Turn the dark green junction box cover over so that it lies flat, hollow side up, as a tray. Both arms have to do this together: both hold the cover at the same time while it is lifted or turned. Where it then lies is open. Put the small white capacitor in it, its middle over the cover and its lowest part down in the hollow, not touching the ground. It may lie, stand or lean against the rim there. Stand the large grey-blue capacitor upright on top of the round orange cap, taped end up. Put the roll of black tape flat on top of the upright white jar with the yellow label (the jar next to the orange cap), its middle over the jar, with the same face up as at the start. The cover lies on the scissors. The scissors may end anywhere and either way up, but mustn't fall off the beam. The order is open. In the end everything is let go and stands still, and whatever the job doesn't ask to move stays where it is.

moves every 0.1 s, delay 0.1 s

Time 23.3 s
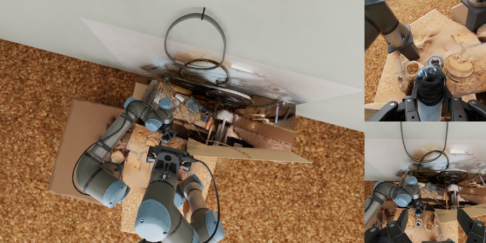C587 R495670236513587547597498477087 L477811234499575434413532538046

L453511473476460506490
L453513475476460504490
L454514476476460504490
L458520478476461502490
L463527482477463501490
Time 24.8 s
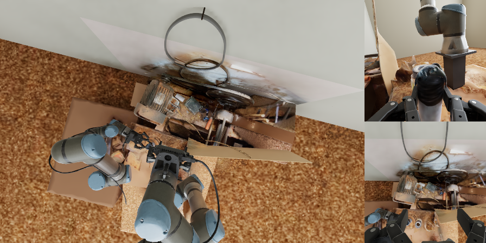C587 R495670236513587547597498477087 L444846218583514446444511418046

hold
L500504501
L500508501
L500511501
L500510500
L500508500
L500506500
L500504501
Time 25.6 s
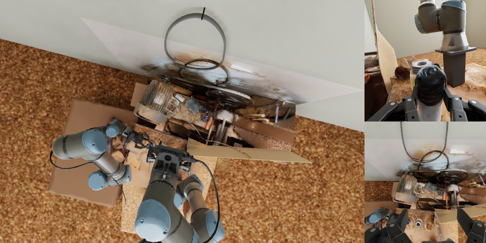C587 R495670236513587547597498477087 L444850218583514446444511418046

L500502501
hold
hold
hold
L499501500500500501540
L499501500500500501540
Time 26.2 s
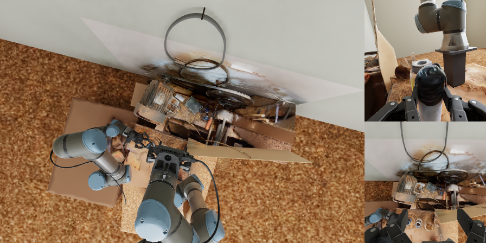C587 R495670236513587547597498477087 L444850218583514446445511418046

L499500501500500501540
L500499501500500500536
L495497504500500500524
L490495507500500500512
L479483514501500501500
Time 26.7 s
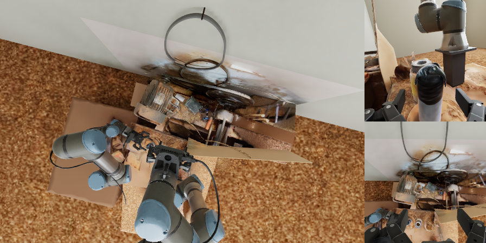C587 R495670236513587547597498477087 L443850219583515446444510418087

L472473519502500502500
L481453515506500507500
L494440506509501512500
L507430499512501516500
L508430498512501517500
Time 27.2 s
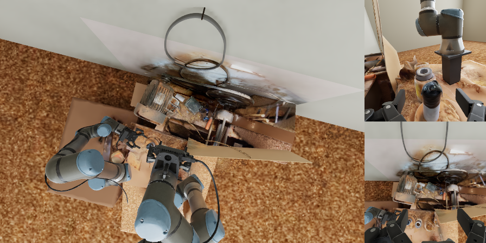C587 R495670236513587547597498477087 L437832224580527447443511419088

L516434503514501518500
L522436509515502520500
L535451520516502521500
L542463529516501522500
L550483538515501521500
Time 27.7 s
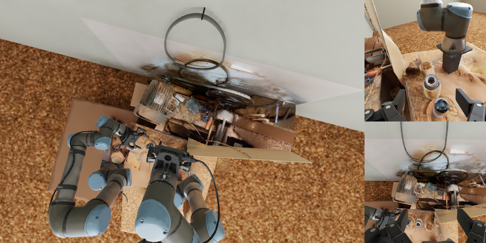C587 R495670236513587547597498477087 L446805228566561455438511423088

L552492542515501521500
L555502545514502520500
L555503545514502519500
L555505546514502519500
L555505545514501519500
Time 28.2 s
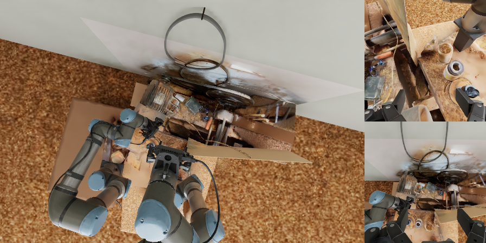C587 R495670236513587547597498477087 L470803248541587472433508427088

L555505546514501519500
L555505546514501519500
L554509546513501518500
L554513545513501518500
L550524543511501516500
